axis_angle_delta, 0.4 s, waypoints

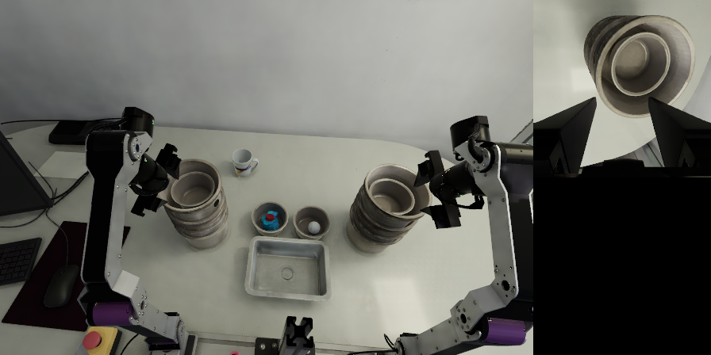R 317 -297 358, 35 1 -94, 93 15 35, 59. L 293 311 357, 36 -1 -93, -90 27 -35, 59. Camera -73 48 885, 62 4 -78, 8 -100 1

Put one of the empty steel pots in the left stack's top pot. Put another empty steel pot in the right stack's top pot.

right position: -0.2 0.1 -0.3; rotation: 0.09 1.00 0.02 1.3; gripper: 6.0
left position: -0.2 0.0 -0.1; rotation: -0.35 0.93 0.08 1.3; gripper: 6.0
